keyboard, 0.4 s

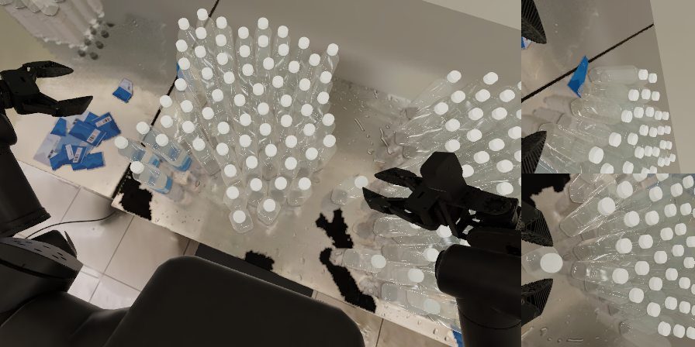R 250 634 143, -43 79 44, 71 -1 71, 40. L -420 633 397, 64 58 50, 63 -4 -77, 95. Camera 864, 0 97 26, 100 0 0

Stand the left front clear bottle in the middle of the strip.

R> d5 r13 s4
